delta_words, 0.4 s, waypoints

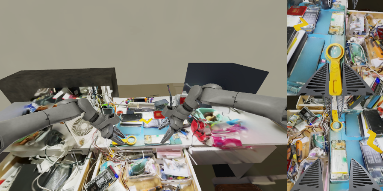R 105 594 469, -48 88 -1, -2 0 100, 91. L -139 637 464, 51 86 7, 14 -1 -99, 39. Base. Camera 666, -1 54 84, 100 1 0

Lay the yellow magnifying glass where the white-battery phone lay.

R near 1 tipaway 0 open 1 L up 16 away 8 tipaway 1 tipright 1 close 15 B500500500
